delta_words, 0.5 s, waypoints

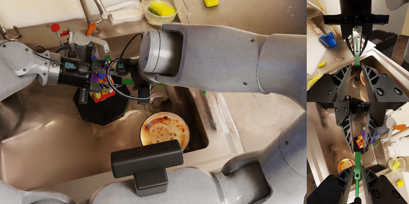R -43 711 406, -28 91 30, 5 -30 95, 14. L -89 718 411, 90 42 8, -5 30 -95, 24. Camera 1115, 0 90 44, 100 0 0

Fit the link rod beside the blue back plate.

R right 0 tipaway 0 close 14 L right 7 down 3 near 1 tipaway 0 open 1
